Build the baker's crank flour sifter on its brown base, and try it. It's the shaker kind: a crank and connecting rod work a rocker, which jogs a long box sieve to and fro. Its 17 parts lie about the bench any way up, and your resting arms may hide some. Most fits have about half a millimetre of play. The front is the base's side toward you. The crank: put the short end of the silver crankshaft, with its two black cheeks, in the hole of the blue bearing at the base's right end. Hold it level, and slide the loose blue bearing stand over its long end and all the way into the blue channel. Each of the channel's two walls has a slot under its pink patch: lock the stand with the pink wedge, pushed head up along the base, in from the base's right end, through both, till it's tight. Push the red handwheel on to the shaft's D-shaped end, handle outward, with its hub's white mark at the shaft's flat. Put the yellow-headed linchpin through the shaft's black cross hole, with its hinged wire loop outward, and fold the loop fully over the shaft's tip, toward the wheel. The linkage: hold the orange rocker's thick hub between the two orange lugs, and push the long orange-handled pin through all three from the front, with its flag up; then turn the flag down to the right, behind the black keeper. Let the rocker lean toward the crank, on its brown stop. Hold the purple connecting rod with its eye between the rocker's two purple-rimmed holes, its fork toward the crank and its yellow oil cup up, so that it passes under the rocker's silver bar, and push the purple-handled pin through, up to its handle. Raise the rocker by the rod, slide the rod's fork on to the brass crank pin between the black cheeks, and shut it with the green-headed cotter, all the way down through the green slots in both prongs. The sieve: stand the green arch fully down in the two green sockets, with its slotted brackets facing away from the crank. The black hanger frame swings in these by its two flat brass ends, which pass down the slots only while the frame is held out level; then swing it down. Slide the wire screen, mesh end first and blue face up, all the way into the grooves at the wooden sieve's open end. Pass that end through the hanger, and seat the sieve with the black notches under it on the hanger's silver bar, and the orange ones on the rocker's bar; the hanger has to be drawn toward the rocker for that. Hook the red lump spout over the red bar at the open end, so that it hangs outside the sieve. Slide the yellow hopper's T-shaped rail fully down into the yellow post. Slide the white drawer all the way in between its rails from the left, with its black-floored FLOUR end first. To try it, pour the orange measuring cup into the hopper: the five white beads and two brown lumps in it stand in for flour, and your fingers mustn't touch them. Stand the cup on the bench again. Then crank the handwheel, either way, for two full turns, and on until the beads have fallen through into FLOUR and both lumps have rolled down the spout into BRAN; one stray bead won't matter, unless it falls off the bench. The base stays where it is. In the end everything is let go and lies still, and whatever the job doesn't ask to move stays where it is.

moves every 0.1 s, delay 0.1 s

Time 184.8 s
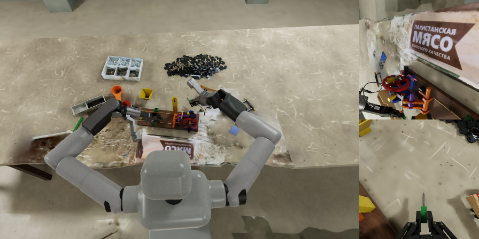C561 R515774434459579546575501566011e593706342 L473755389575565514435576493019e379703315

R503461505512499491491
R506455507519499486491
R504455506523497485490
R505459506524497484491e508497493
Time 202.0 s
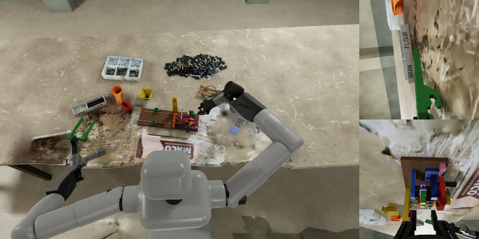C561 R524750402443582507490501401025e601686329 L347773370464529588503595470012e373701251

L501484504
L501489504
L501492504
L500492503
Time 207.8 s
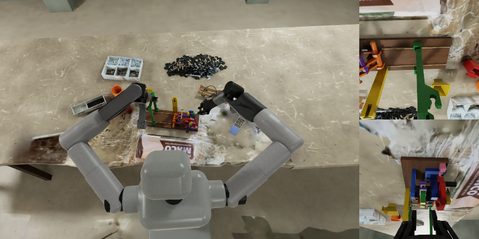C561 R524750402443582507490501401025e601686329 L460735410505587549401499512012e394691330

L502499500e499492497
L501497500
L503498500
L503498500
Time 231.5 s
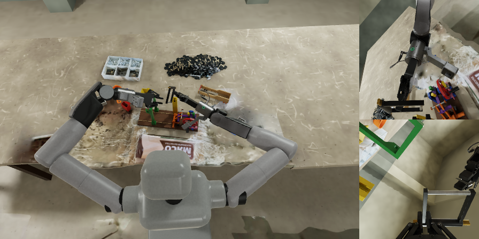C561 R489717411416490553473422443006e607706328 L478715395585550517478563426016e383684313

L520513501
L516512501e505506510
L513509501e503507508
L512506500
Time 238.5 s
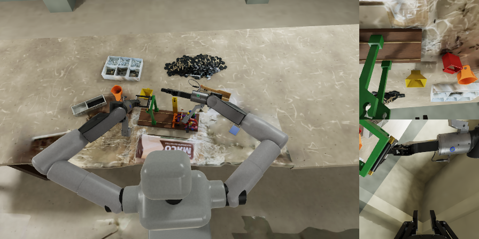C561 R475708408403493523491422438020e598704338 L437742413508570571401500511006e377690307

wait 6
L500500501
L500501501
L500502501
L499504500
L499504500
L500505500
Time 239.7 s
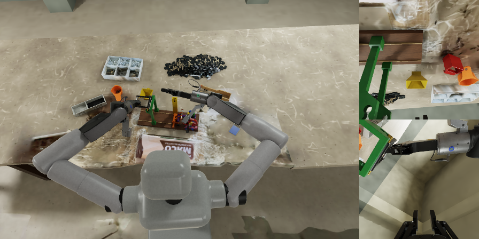C561 R475708408403493523491422438020e598704338 L437743413508570571401500511006e378690308

L500505500
L500505500
L499504500
L499503500
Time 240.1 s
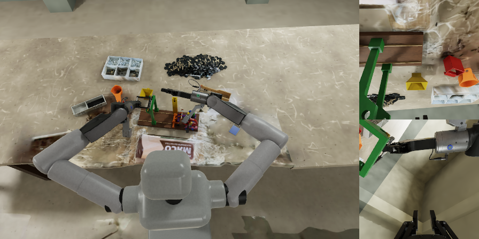C561 R475708408403493523491422438020e598704338 L437744413508570571401500511006e378690308

hold
hold
hold
L500502500
L500504500
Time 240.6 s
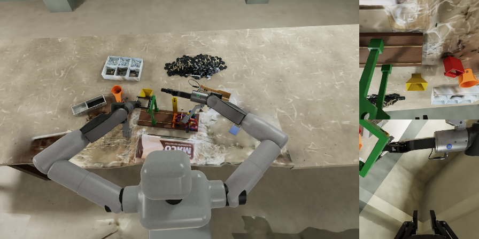C561 R475708408403493523491422438020e598704338 L437745413508570571401500511006e378690308

L500504500
L500504500
L500504500
L499505500
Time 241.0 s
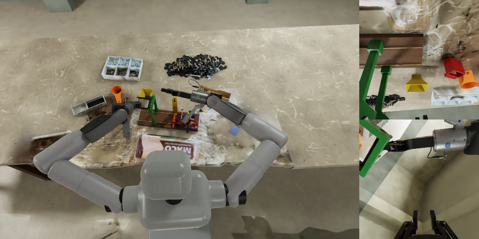C561 R475708408403493523491422438020e598704338 L437746413508570571401500511006e378691308

L499503500
hold
hold
hold
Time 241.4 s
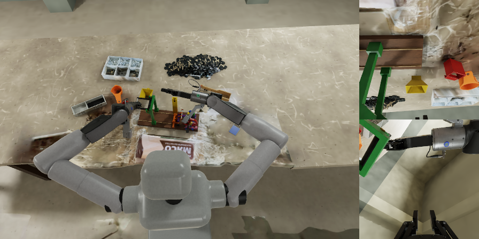C561 R475708408403493523491422438020e598704338 L437747413508571570401500511006e377691308

hold
L501503500499500494495
L503506500498501489495
L501510500498500485495
L502511500498499482495
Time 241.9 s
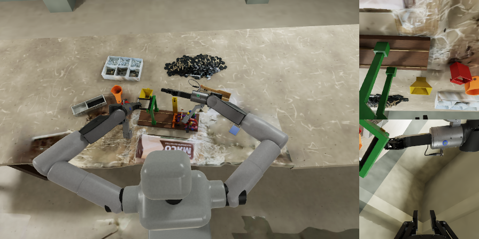C561 R475708408403493523491422438020e598704338 L438749413516570569401511512006e376693306

L502512500497499481495
L502512500497499481495
L502511500497499481495
L503512500497500482495
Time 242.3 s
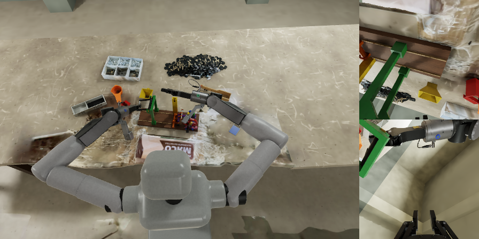C561 R475708408403493523491422438020e598704338 L440753413535565568408538511006e373699302

L504511500497500482495
L506511499496499481495e497516497
L507510499496499481495e498516498
L508510499497499481495
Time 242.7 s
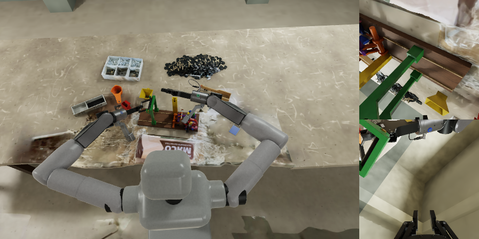C561 R475708408403493523491422438020e598704338 L443757413551556565422561510006e372704301

L508509500497500482495
L508509499497500483495
L506507499498500489495
L507506499498500490495
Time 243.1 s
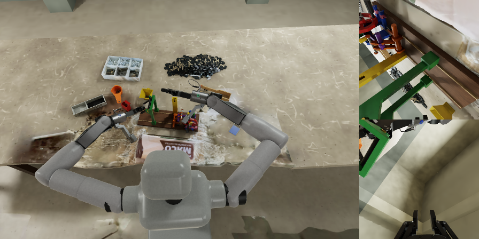C561 R475708408403493523491422438020e598704338 L446760413563543564439579508006e372708301

L509505499498500488495
L509505498498500488495
L507504499498500489495
L507503499498501490495
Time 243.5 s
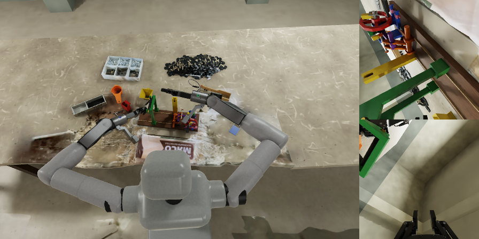C561 R475708408403493523491422438020e598704338 L449761412570533564453588506006e372710303

L506503499498500491495
L506502499498500492495
L505502500499500495495
L504502500499500495495
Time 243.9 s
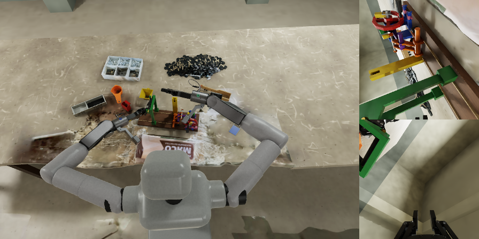C561 R475708408403493523491422438020e598704338 L451762412573526563463593504006e373712304

L504501500499500494495e501509502
L505501500499500494495e501510502
L505501499499501493495
L505501499499501493495
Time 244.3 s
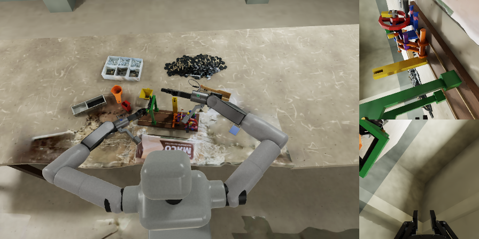C561 R475708408403493523491422438020e598704338 L452763412575521563470595504006e373715305

L505501499499500494495
L506501499499500494495
L506501500499500493495
L505501500499500493495
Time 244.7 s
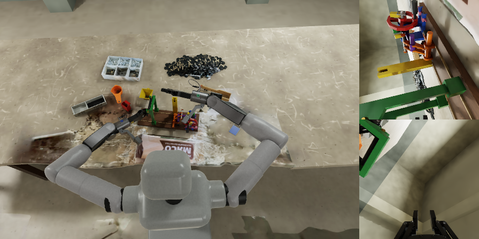C561 R475708408403493523491422438020e598704338 L454763411577514563480598503006e374717306

L505502500499501494495
L504501500499501496495
L502501500
hold
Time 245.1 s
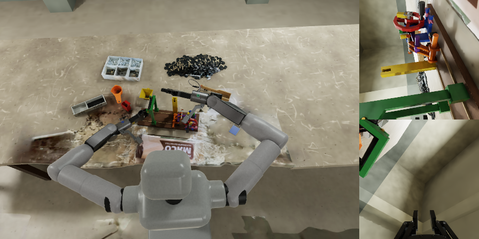C561 R475708408403493523491422438020e598704338 L456764411578509562487599502006e375719308

hold
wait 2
L501500500500500500516
L500500500500500500516
L499500499500500500513
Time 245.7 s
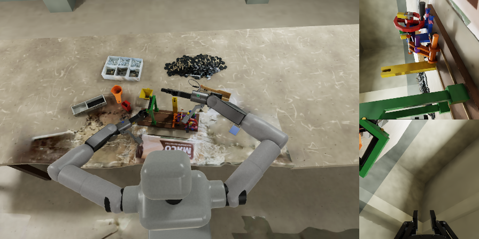C561 R475708408403493523491422438020e598704338 L456764411578509562487599502013e375719308

L498499499
L494499496
L491499493
L487498491
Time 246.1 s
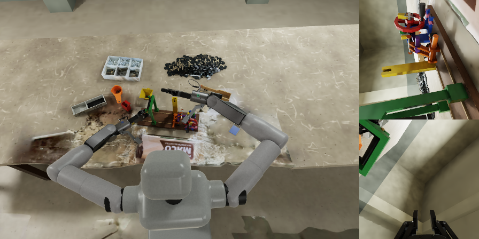C561 R475708408403493523491422438020e598704338 L454764410578509562487599502020e374718307

L485498489
L483497488
L482498488
L489498493
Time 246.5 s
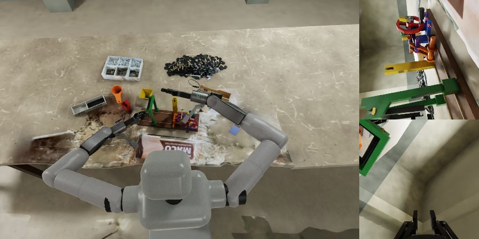C561 R475708408403493523491422438020e598704338 L449763406578509562487599502020e372717302

L496499498
hold
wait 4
R511498501502501499500
R522495502503502498500
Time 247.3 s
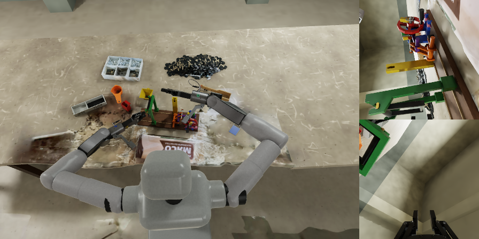C561 R476708407403493523491422438020e599704337 L447763404578509562487599502020e372717300

R539501509508504494500
R549509513512506491500
R558518519513507488500
R560522520514507487500
